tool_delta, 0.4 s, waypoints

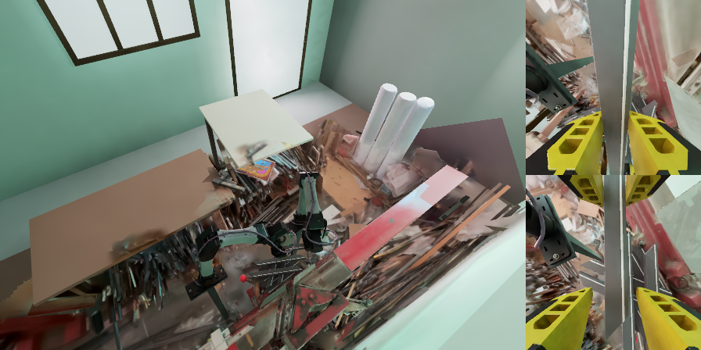R 106 1216 533, 49 87 7, 14 0 -99, 57. L 235 1220 549, 0 100 0, 15 0 -99, 27. Camera 1349, 0 76 65, 100 0 0

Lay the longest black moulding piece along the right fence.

R500501500500500499460 L500500500500500500473
